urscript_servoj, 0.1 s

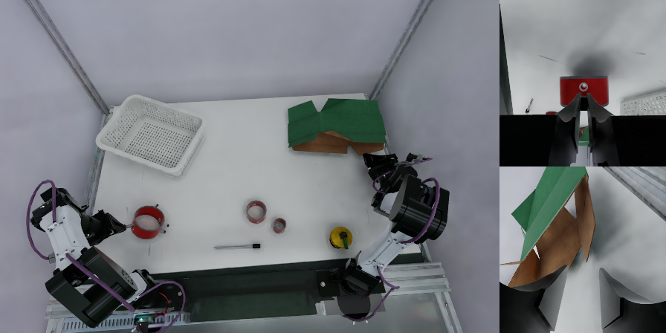R joints -32 108 33 59 -22 45, 410 -463 57, 95 -15 -26, -30 -60 -74, 45. L joints 41 76 55 -70 6 -79, 184 398 101, 4 -8 -100, 87 49 -1, 12. Camera -85 13 959, 48 -3 -88, -6 -100 0
servoj([-0.5620, 1.8785, 0.5749, 1.0351, -0.3926, 0.7778]) # right
rq_move(130) # right
servoj([0.7094, 1.3271, 0.9651, -1.2213, 0.1012, -1.3731]) # left
rq_move(222) # left

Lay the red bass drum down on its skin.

rq_move(129) # right
servoj([0.7566, 1.3588, 0.9127, -1.1132, 0.0316, -1.3024]) # left
rq_move(231) # left
